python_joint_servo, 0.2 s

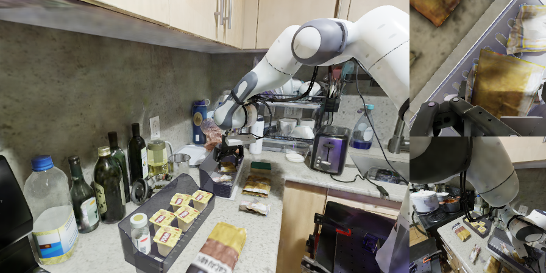R joints -19 43 -6 -98 8 141 5, 616 -266 31, 1 2 -100, 57 82 3, 88. Camera 200 578 487, 52 -80 -31, -84 -55 1
arm.servo_j([-0.324, 0.755, -0.101, -1.707, 0.142, 2.462, 0.084])
arm.gripper.move(0.088)

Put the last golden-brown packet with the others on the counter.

arm.servo_j([-0.300, 0.765, -0.124, -1.700, 0.127, 2.466, 0.130])
